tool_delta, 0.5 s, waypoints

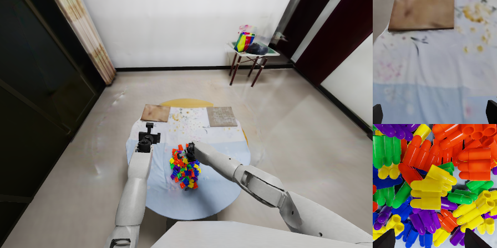R 21 943 359, -15 99 2, -26 -6 96, 60. L -246 717 444, -10 62 78, 99 17 0, 89. Base. Camera 1066, 0 80 60, 100 0 0

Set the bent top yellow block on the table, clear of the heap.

R499489562500500499501 L500500500500500500499
